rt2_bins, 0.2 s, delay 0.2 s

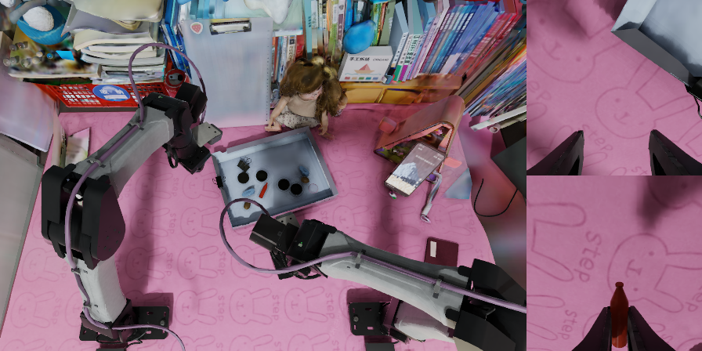R 130 -78 75, 2 3 -100, 32 -95 -2, 10. L 381 170 80, 0 0 -100, -65 -76 0, 41. Camera 48 -6 822, 37 -1 -93, -2 -100 0

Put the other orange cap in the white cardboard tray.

0 151 132 128 128 128 119 255 128 128 128 128 128 128 139
